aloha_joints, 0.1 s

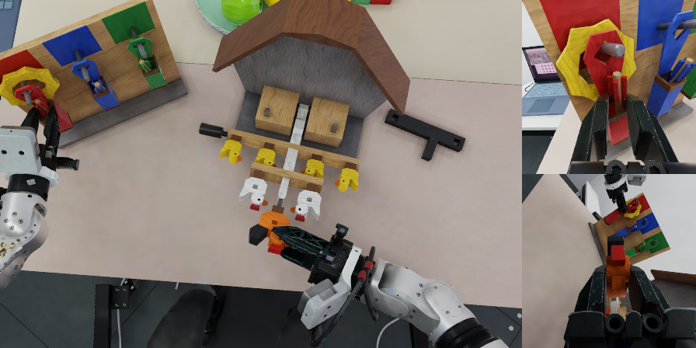R joints -21 -91 39 -24 4 -41 -7, 217 -67 161, 37 92 -13, 53 -9 85, 18. L joints -57 98 -76 -16 -88 -20 27, 368 272 164, 98 7 -17, 5 -99 -11, 16. Camera 141 -49 820, 24 2 -97, 7 -100 0
[-0.989, 1.719, -1.321, -0.285, -1.543, -0.351, 0.468, 0.20, -0.363, -1.588, 0.672, -0.411, 0.061, -0.712, -0.116, 0.22]

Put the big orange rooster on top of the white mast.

[-0.959, 1.799, -1.333, -0.376, -1.542, -0.385, 0.482, 0.20, -0.365, -1.574, 0.674, -0.384, 0.054, -0.730, -0.112, 0.00]
